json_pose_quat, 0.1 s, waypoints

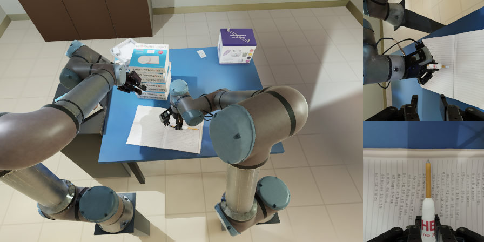R 403 5 26, 0 0 -100, -98 21 0, 20. L 476 174 245, -13 -73 -67, 11 66 -74, 35. Camera -161 21 974, 53 -2 -85, -6 -100 -1
{"right": {"position": [0.403, 0.005, 0.026], "rotation": [0.000, 0.629, -0.777, 0.000], "gripper": 0.020}, "left": {"position": [0.476, 0.174, 0.245], "rotation": [0.037, -0.079, -0.910, 0.406], "gripper": 0.035}}

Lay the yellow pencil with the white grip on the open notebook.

{"right": {"position": [0.404, 0.006, 0.025], "rotation": [0.000, 0.629, -0.778, 0.000], "gripper": 0.042}, "left": {"rotation": [0.036, -0.079, -0.908, 0.410]}}
